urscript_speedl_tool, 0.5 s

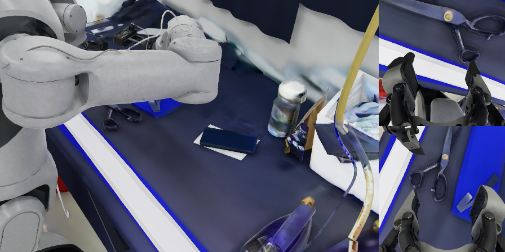R -155 716 1106, -60 72 34, 50 0 87, 79. L -289 771 1116, 17 98 5, 91 -14 -40, 69. Camera 865, 1 63 77, 100 -1 0

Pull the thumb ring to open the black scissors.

speedl(in_tool([0.000, 0.000, 0.001, 0.00, 0.00, 0.00]), a=5) # right
rq_move(86) # right
speedl(in_tool([0.018, -0.014, -0.014, 0.04, 0.01, 0.08]), a=5) # left
rq_move(107) # left
